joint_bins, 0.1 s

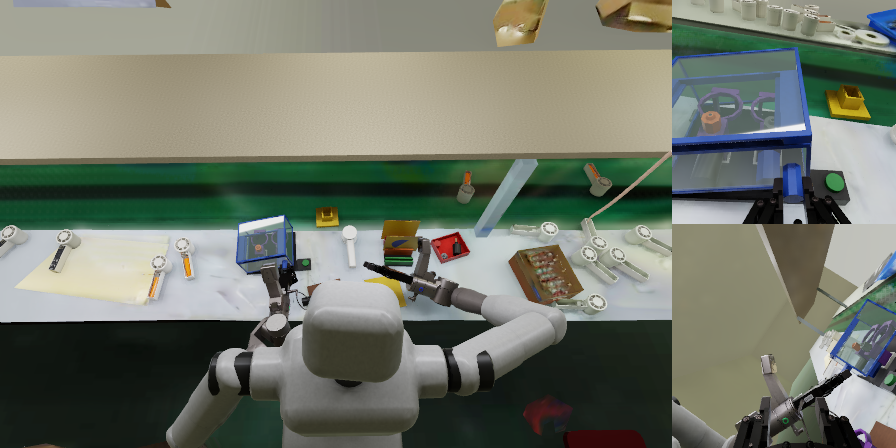R joints 50 60 -102 -89 117 -8 67, 351 -84 176, 22 93 29, 55 13 -83, 42. L joints 24 32 29 -125 -34 8 43, 394 190 81, 93 0 -36, 6 -98 17, 17. Camera -139 25 1234, 52 -1 -85, -1 -100 0

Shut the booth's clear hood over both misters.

128 128 128 128 128 128 128 152 126 127 131 131 133 129 130 39
